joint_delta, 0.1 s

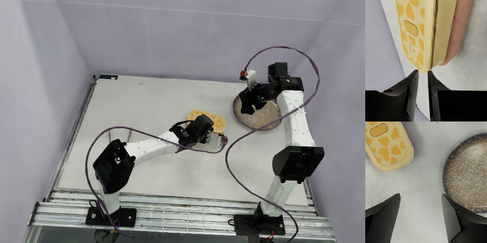R joints 0 112 120 -71 -27 -41, 435 -239 233, 40 46 -80, 75 -66 0, 61. L joints -52 107 81 -19 -16 64, 373 -34 143, 64 -36 -67, -67 16 -73, 15. Camera -123 32 950, 54 0 -84, 5 -100 3

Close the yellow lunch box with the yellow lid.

R500500500500500500501 L501504507492510499501
